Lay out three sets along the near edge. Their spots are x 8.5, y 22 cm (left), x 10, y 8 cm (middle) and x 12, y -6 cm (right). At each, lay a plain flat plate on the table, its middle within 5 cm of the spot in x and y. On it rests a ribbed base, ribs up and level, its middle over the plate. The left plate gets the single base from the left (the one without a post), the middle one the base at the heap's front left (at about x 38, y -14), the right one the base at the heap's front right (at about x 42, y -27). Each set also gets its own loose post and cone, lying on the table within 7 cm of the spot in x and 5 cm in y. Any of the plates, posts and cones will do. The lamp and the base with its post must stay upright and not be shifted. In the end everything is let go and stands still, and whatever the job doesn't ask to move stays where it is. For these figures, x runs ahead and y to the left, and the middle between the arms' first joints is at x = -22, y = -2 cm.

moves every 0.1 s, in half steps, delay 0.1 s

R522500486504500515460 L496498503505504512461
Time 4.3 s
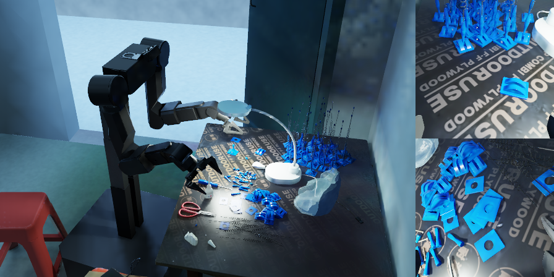C534 R506776574574561472439542433099e418788618 L545780680586539466464498407099e442788733

R542508474509500531460 L493502505512506526461
R569504460507496530474e584474401 L498484508514508522476
R563520458506496534495e568468393 L502478510513508520500
R551542456505494540500 L499488515514508520500
R552548467509494540500 L496492512515508523500
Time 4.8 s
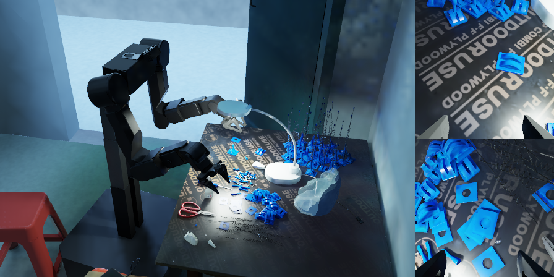C534 R517778566554581478430530435057e435782606 L542781681570563466459496409059e449787734

R555546469510494538500 L499494515516508521500
R554542467508492538500 L499492511514508520500
R549552477518496540500 L496498513518508522500
R574562532538494532500e623428558 L497498510517508524500e560478527
R573560529528488534500 L498500508517510524500e617422620
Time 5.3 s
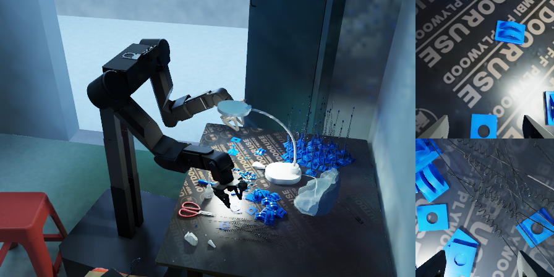C534 R532785559528595486427512433057e457771609 L538780683550581470453496412059e462782739

R548554506516490535500 L500500513520510519500
R523546498513494524500 L507506535530510506500
R516536508510492521500 L501504512515506510500e572426553
R514530516510494521500 L487514491508508515500e566434534
R518522518508494520500 L505504521519506507500
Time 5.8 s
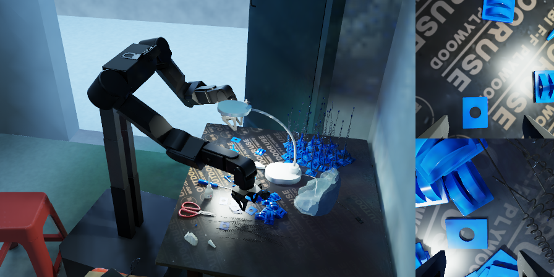C534 R541793562509600496430503429057e469760605 L536781682535590474448496415059e483765758

R512518512505496516500 L507500521513502506500
R506520510506496514500 L502506505510504507500
R499516502505496509500 L501510507506502505500e529462514
R495516496 L507506517513502506500
R493520492 L502508523519502516500
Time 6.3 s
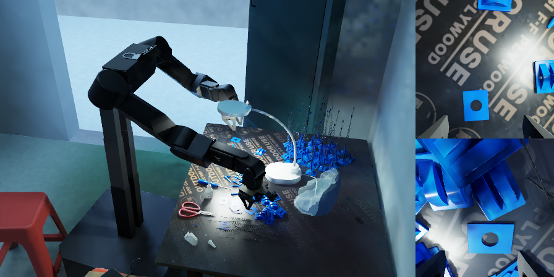C534 R544795564502600499432501427057e473754601 L535780683529593478446497416059e494753762

R492522494 L502508514514504516500e556428509
R491520496 L511506523521506512500
R491518496 L505514527523504520500
R492516494 L507512517516502512500e539442497
R490514493 L517502520510498498500e516468503
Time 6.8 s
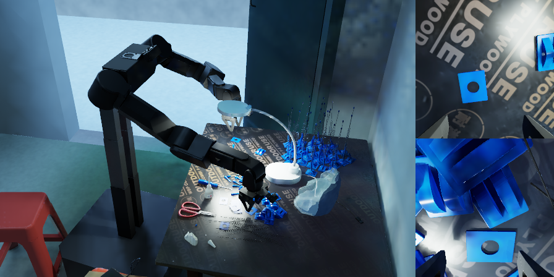C534 R544798564501600499432500426057e473755601 L533782683512599488441497420059e504740762

R490510493 L508506520506498501500
R492508494 L505508513
R493508496 L505508513
R493508496 L505508513
R493506496 L503506513
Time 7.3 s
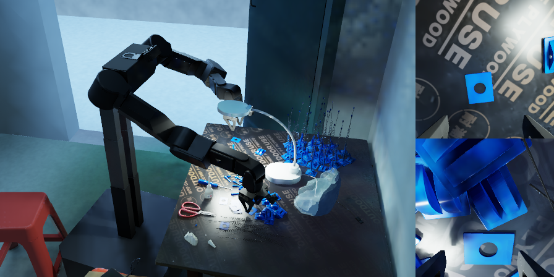C534 R544798564501600499432500427057e473755601 L534782684512599489442498419059e506737762

R496506498 L503504508
L503500504
hold
hold
hold
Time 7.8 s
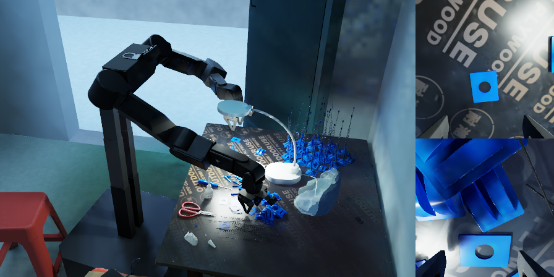C534 R543799564500600500432500427057e472755600 L535782685512599490442499419059e506737762

R498500499 L499524502505494507500
R497502496 L499546502509488513500
R500502496 L499554497510486516500
R498502495 L495548487506490514500e523496467
R498504499 L497536487505494509500e524486474
R500504500 L511518492
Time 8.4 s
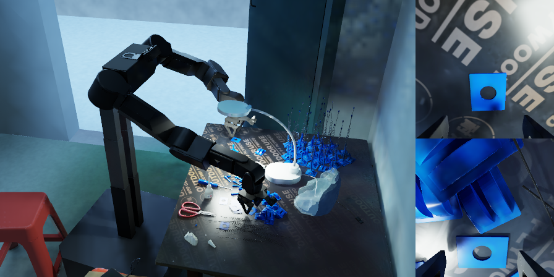C534 R543799563501600499431500427057e472755600 L534794688501600499450500413059e508737759

R500504500 L504516488
R497506501 L495516487
R498504499 L494516486e517482488
R500504500 L492518489e520476487
L505504498
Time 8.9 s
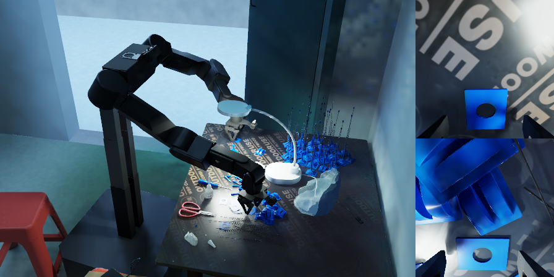C534 R543800563501600499432500427057e472755600 L532799686499600499449499414059e511735757

R499504502 L510500498
R500504500 L505506498
R500504500 L501506498e514478494
L499506497e518474491
R500502500 L504500502
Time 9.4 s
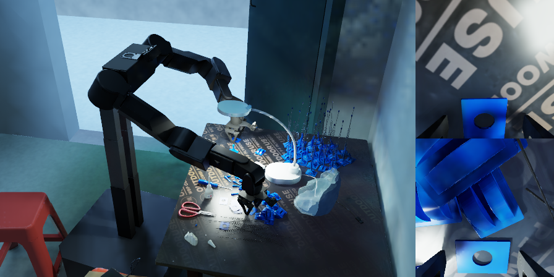C534 R543800563501600500432500427057e472755599 L534800686501600498450499413060e513732756

L501502498
hold
hold
hold
hold
R500502500500500500471 L499500497500500500461
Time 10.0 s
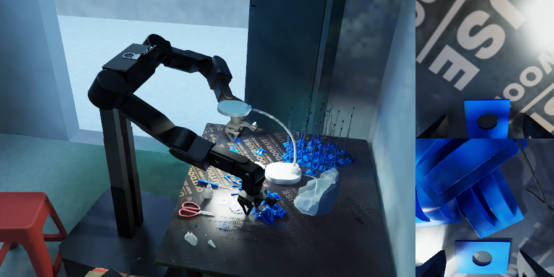C534 R543801563501600500432500427057e472755599 L534800686501600499450499413060e514731755

R500502500500500500471 L499500497500500500461
R498496499500500500483 L499500497499500502476
R497496501 L498500499499500502490
L500500500500498500490
L501500498500500500490
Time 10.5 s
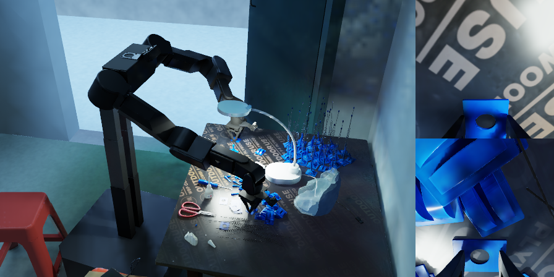C534 R543800563501600500432501427027e472754599 L534800686501600499450499413032e514731755

hold
hold
hold
hold
hold
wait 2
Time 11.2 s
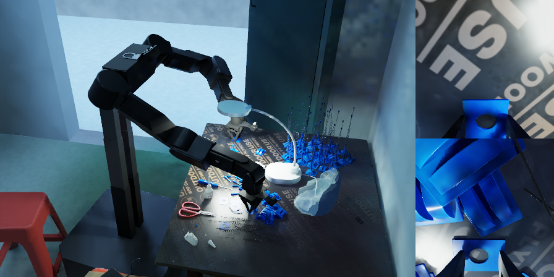C534 R543800563501600500432501427027e472754599 L534800686501600499450500413032e514731755

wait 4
R502500501500500500530 L500498500
R502498501500500500530 L500494500
R501496503500500500517 L500488500
R501496503 L498480499
R503494499 L500464496e515462501
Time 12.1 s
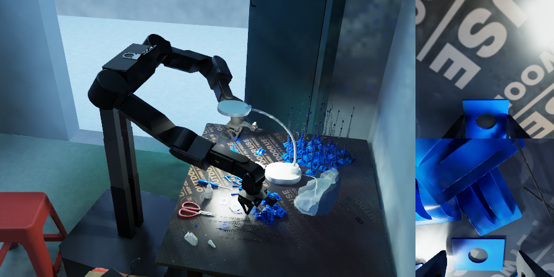C534 R543799563501600500431501427056e472754599 L534800686500600500451500413032e514729756

R500496500 L502452496e517450502
R502494501 L485450517499512493490
R503494499 L454464535499518497490
R502494501 L435478546501520503490
R502494501 L437486542499520502490
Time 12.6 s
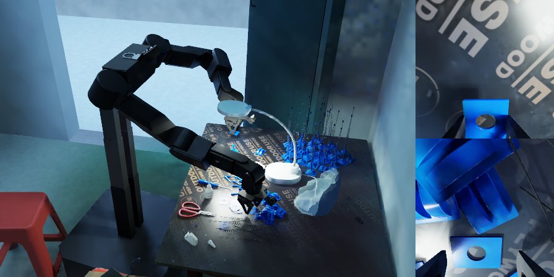C534 R543799563501600500431501428056e472754599 L530791692501600500446500416032e513721761

R501494498 L431494540497522501490e475472546
R501494498 L430502543499520502490e476474544
R501494498 L433506545501520503490
R502496501 L447506532498518499490
R503496499 L447512530501514503490
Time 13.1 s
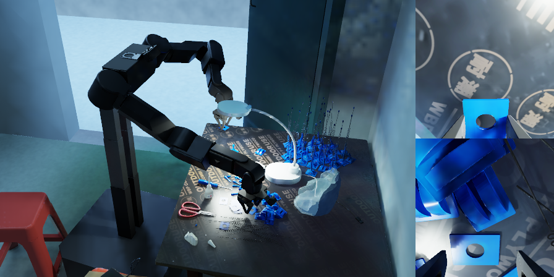C534 R543798562501600500431501428056e472754599 L519792702502600499434500425032e508716771

R501496498 L450512524500514504490
R503496499 L468504515500510500490
R503494499 L478510509
R503494499 L482516500
R503492499 L486518497
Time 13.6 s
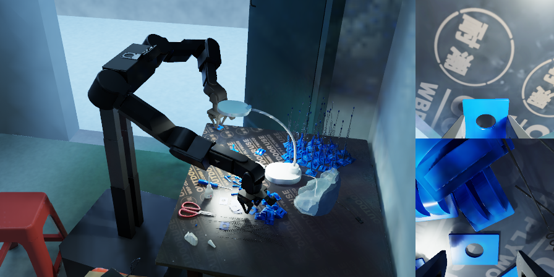C534 R543798562501600500431501428056e472754599 L513795706501600499430500429032e505716775

R500494500 L487516498
L491510496
R502494501e505498512 L491512496
R503494504e507496512 L490516493
R507496512 L487514494
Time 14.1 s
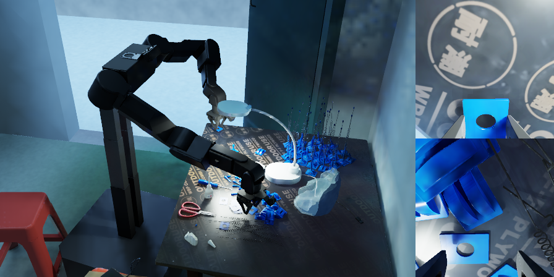C534 R541798561499600499431499428056e472755600 L513798706501600499430500429032e505717775

R505496512 L487510494
R505494507 L492506494
R504494506 L492506494
R505496507 L490504493
R505496507 L488502492
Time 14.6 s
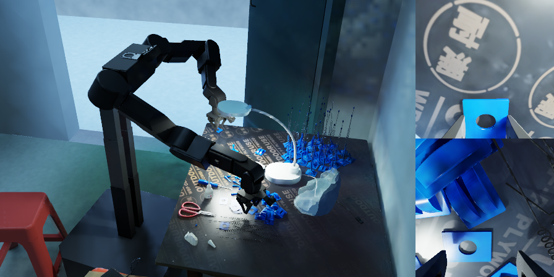C534 R541797561500600499431499428056e472755601 L513799706501600500430500429032e505718774

R505498509 L488502492
R505498507 L488502492
R505496504 L490502493
R504496502 L495500496
hold
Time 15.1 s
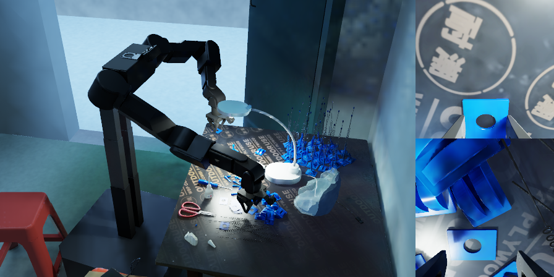C534 R542797562500600500431500428056e473755601 L512800706500600500429500429032e505718774

hold
hold
hold
R500504504 L500500500500500500530
R503508508 L500498500500500500530
R505512509 L500498500500500500521
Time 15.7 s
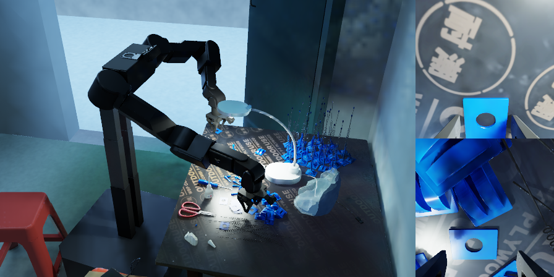C534 R543797562501600500431500428056e473754601 L512800706501600500429500429058e505718774

R502514510
R500514509 L500492500
R499512506 L500486500
R498512504 L521478479496498498500
R498510504 L546474460494496495500
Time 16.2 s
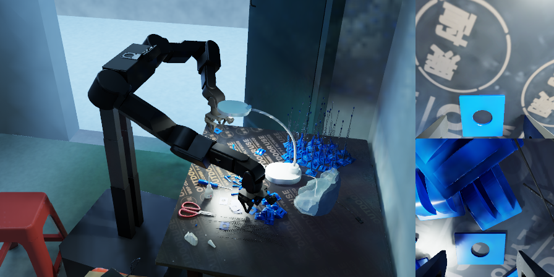C534 R543798563501600499431500428056e473754602 L511799706499600500429500430060e506718773

R498510504 L569468442491494491500
R497508501 L552478463495496493500
R497508501 L551482469495494491500
R497508501 L558484464495492493500
R497508501 L573478447493492492500
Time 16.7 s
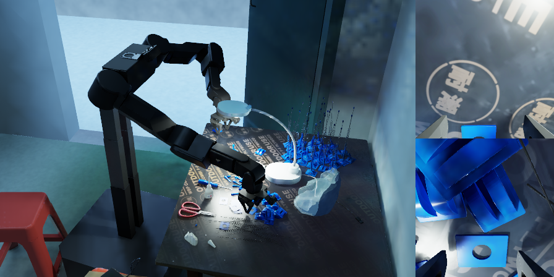C534 R543799564501600499431500428056e473754602 L521795695504600495431499428060e510719767

R497508501 L553480464495494493500
R498508499 L550484467495494493500
R496506498 L556486463495494493500
R497504496 L571480446493492492500
R498504495 L551480460495494493500
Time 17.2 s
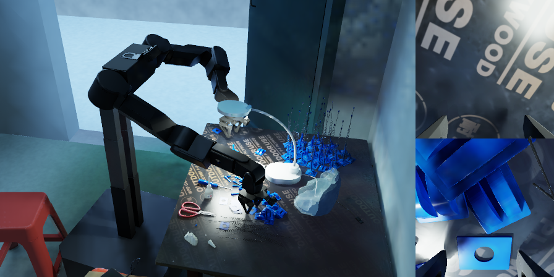C534 R543800564500600500431500427056e473754602 L532793684508599492433499426060e515721760

R497504496 L552484467496494494500
R498504499 L558486464495494493500
R499504497 L574482449494492490500
R498504499 L550482462494494495500
L550486467494494495500e509508473
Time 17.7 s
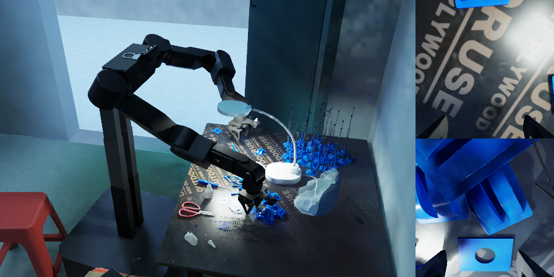C534 R543800565500600500431500427056e473754602 L542792674513598488435499424060e519722751

R499504502 L560490465495492493500
L570490452495490493500
L542492465497496496500
L545490473496494494500
R500504500 L551490478495492493500
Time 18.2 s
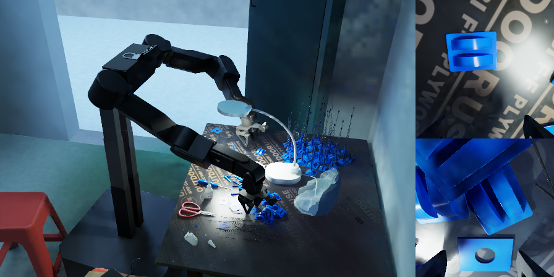C534 R543800565500600500431500427056e473754602 L551792666516598486437499423060e521725742

L552494476496492494500
Re505498509 L541490471495496496500
Re505498509 L537488478495496496500
L535488488497494496500
L529488490497494496500
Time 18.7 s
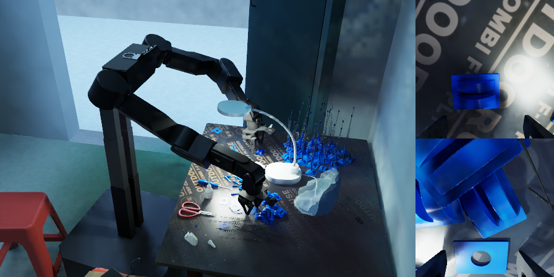C534 R543801563501600500431500428056e473754602 L558794661518597485439499421060e523726737

L522492491e499508493
L514496494
R500500500 L509504500
L502514505
R502502501 L503512504
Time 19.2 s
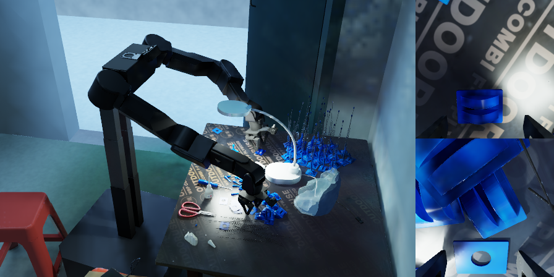C534 R543801563501600500431500428056e473754602 L561794660521596484440499420060e523727735

L504504500
hold
R499504502
R498504504 L504498502
R499504502 L504498502
L504498502
L504498502
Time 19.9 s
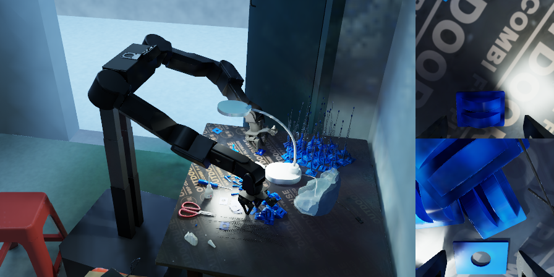C534 R544801563501600499431500428056e474754602 L561795660521597484440499420060e522727735

hold
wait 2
L503502504
L504504506
L504510506
R499500502 L502516505
